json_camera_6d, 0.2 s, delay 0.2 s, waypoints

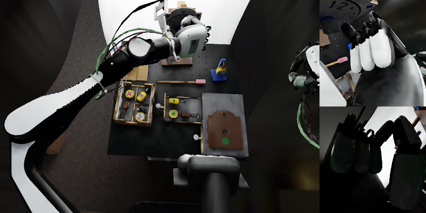R 387 -99 631, -50 -12 86, -25 97 -1, 0, tips 41 83 64, 42 62 71, 23 76 1, 39 72 -12, 53 71 -25. L 71 -250 708, -6 -26 96, 100 -2 5, 42, tips 33 -106 77, 36 -42 85, 15 -76 10, 30 -76 -4, 44 -76 -15. Camera 784, 0 -36 -93
{"right": {"position": [0.387, -0.099, 0.631], "rotation": [0.830, 0.222, 0.511, -0.250, 0.968, -0.014], "gripper": 0.000, "thumb": [0.041, 0.083, 0.064], "index": [0.042, 0.062, 0.071], "middle": [0.023, 0.076, 0.001], "ring": [0.039, 0.072, -0.012], "little": [0.053, 0.071, -0.025]}, "left": {"position": [0.071, -0.250, 0.708], "rotation": [-0.008, -0.966, -0.258, 0.998, -0.023, 0.054], "gripper": 0.042, "thumb": [0.033, -0.106, 0.077], "index": [0.036, -0.042, 0.085], "middle": [0.015, -0.076, 0.010], "ring": [0.030, -0.076, -0.004], "little": [0.044, -0.076, -0.015]}}

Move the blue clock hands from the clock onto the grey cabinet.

{"right": {"position": [0.387, -0.099, 0.631], "rotation": [0.831, 0.224, 0.510, -0.251, 0.968, -0.015], "gripper": 0.000, "thumb": [0.041, 0.083, 0.064], "index": [0.042, 0.062, 0.071], "middle": [0.023, 0.076, 0.001], "ring": [0.039, 0.072, -0.012], "little": [0.053, 0.071, -0.025]}, "left": {"position": [0.071, -0.252, 0.714], "rotation": [0.000, -0.969, -0.245, 0.998, -0.015, 0.059], "gripper": 0.000, "thumb": [0.034, -0.095, 0.074], "index": [0.036, -0.052, 0.082], "middle": [0.015, -0.076, 0.010], "ring": [0.030, -0.076, -0.004], "little": [0.044, -0.076, -0.015]}}
